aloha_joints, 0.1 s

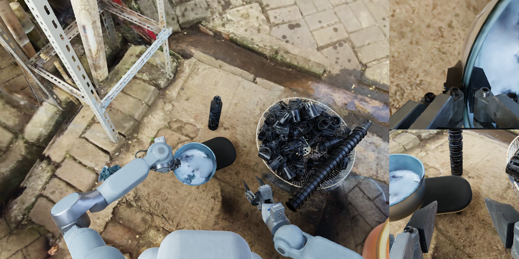R joints -72 14 -20 125 53 9 30, 375 -203 299, 80 31 -51, 37 -93 0, 54. L joints 25 -54 33 -88 -130 28 -68, 449 119 153, 10 -13 -99, 26 -95 15, 4. Camera 68 22 1519, 39 1 -92, 4 -100 1
[0.431, -0.946, 0.582, -1.534, -2.265, 0.485, -1.189, 0.04, -1.260, 0.246, -0.356, 2.174, 0.924, 0.162, 0.517, 0.53]

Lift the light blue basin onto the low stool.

[0.384, -1.037, 0.586, -1.441, -2.264, 0.494, -1.192, 0.00, -1.260, 0.246, -0.356, 2.174, 0.924, 0.162, 0.517, 0.54]
